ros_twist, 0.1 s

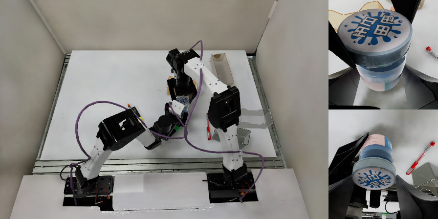R 344 -109 131, 1 1 -100, 18 -98 -1, 66. L 341 -110 61, 83 -56 -6, -56 -83 -1, 64. Camera -179 -1 951, 51 -2 -86, -3 -100 1

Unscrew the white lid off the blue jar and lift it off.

right_twist: {linear: {x: -0.003, y: 0.001, z: -0.002}, angular: {x: 0.00, y: 0.00, z: 0.00}}
right_gripper: {position: 0.025}
left_twist: {linear: {x: 0.000, y: 0.000, z: 0.000}, angular: {x: 0.00, y: 0.00, z: 0.00}}
left_gripper: {position: 0.023}
